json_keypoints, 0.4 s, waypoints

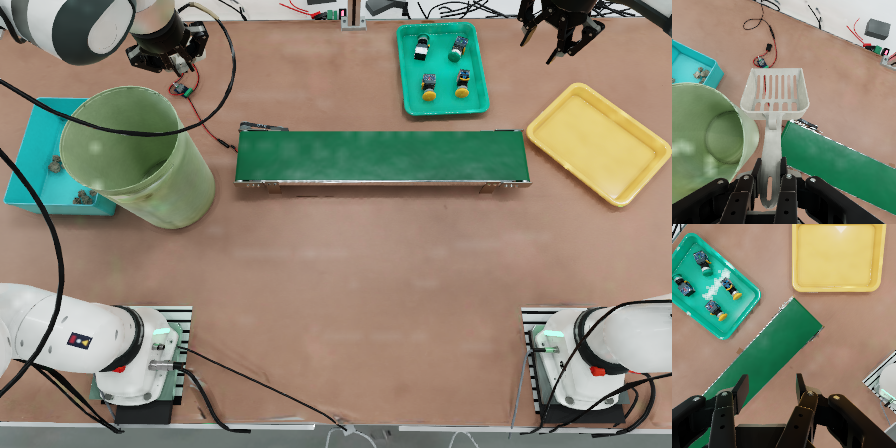R 490 -331 434, -1 -1 -100, -73 -68 1, 55. L 454 321 442, 23 9 -97, 42 -91 2, 23. Camera -47 29 1034, 32 2 -95, 0 -100 -2
{"right": {"points": [491.4, -329.3, 553.8, 517.8, -304.8, 433.3, 463.0, -356.4, 434.3]}, "left": {"points": [425.8, 310.4, 558.2, 462.8, 301.6, 442.5, 445.1, 340.3, 441.7]}}

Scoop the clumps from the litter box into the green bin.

{"right": {"points": [493.5, -327.3, 552.6, 520.1, -301.3, 432.5, 466.7, -354.0, 432.7]}, "left": {"points": [480.0, 424.5, 584.7, 495.7, 436.2, 465.9, 476.7, 443.2, 465.8]}}
